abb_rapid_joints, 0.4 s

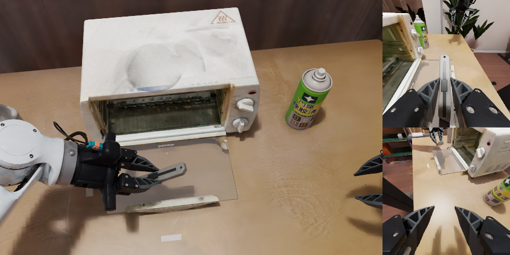R joints -14 -3 -6 -91 45 2 60, 378 -320 141, 20 64 -74, 96 -30 0, 44. L joints 44 -47 -32 -75 -32 6 -64, 450 64 115, 0 -84 -54, -100 -2 3, 23. Camera 176 18 745, 51 -6 -86, -11 -99 0
T_ROB_R: MoveAbsJ [-14.5,-3.4,-6.2,-91.3,44.9,1.8,59.7], vmax, fine, tool0;
T_ROB_R: g_MoveTo 44.0;
T_ROB_L: MoveAbsJ [44.1,-46.6,-31.6,-74.7,-32.2,5.9,-64.0], vmax, fine, tool0;
T_ROB_L: g_MoveTo 22.9;

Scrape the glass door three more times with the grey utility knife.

T_ROB_R: g_MoveTo 44.4;
T_ROB_L: MoveAbsJ [40.4,-49.7,-27.6,-76.4,-25.2,14.9,-61.7], vmax, fine, tool0;
T_ROB_L: g_MoveTo 0.0;
